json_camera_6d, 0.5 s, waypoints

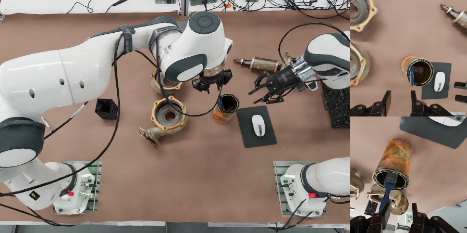R 321 -78 850, -64 44 63, 40 89 -21, 39. L 144 -105 787, 23 29 93, 95 -26 -16, 35. Camera 1035, -2 -32 -95
{"right": {"position": [0.321, -0.078, 0.850], "rotation": [0.652, -0.116, 0.750, 0.404, 0.889, -0.214], "gripper": 0.039}, "left": {"position": [0.144, -0.105, 0.787], "rotation": [-0.191, -0.921, 0.340, 0.954, -0.256, -0.157], "gripper": 0.035}}

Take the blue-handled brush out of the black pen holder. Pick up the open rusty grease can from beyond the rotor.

{"right": {"position": [0.331, -0.073, 0.844], "rotation": [0.669, -0.110, 0.735, 0.417, 0.875, -0.248], "gripper": 0.039}, "left": {"position": [0.137, -0.101, 0.783], "rotation": [-0.190, -0.918, 0.347, 0.953, -0.257, -0.158], "gripper": 0.035}}
